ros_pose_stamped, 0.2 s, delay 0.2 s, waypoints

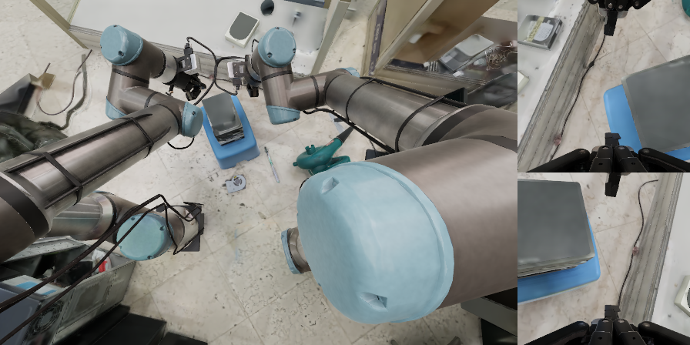R 506 30 178, 34 26 -90, 92 11 38, 0. L 488 188 180, 27 -29 -92, -96 -12 -24, 1. Camera 78 -10 838, 16 0 -99, 0 -100 0
right_pose: {position: {x: 0.5065, y: 0.0302, z: 0.1781}, orientation: {x: 0.630, y: 0.745, z: 0.214, w: 0.045}}
right_gripper: {position: 0.0000}
left_pose: {position: {x: 0.4880, y: 0.1879, z: 0.1795}, orientation: {x: 0.721, y: -0.663, z: 0.202, w: 0.018}}
left_gripper: {position: 0.0007}

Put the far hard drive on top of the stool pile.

right_pose: {position: {x: 0.5717, y: 0.0232, z: 0.1553}, orientation: {x: 0.785, y: 0.595, z: 0.160, w: 0.068}}
right_gripper: {position: 0.0004}
left_pose: {position: {x: 0.6173, y: 0.1763, z: 0.1566}, orientation: {x: 0.550, y: -0.798, z: 0.247, w: 0.020}}
left_gripper: {position: 0.0000}
